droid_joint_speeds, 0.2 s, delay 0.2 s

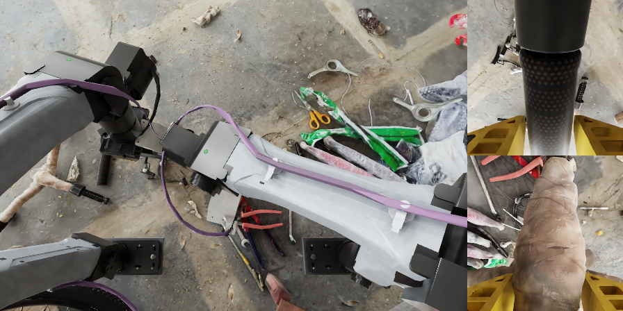R joints 61 104 76 -66 6 -106, 167 -8 276, 6 -12 -99, 24 97 -10, 44. L joints -19 89 64 -69 -10 80, 245 217 300, -1 18 -98, -99 15 3, 31. Camera 84 0 799, 26 0 -97, 0 -100 0

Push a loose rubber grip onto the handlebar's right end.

[0.00, 0.00, 0.00, 0.01, 0.00, 0.00, 1.00, -0.01, 0.00, 0.00, 0.00, -0.02, 0.01, 0.70]
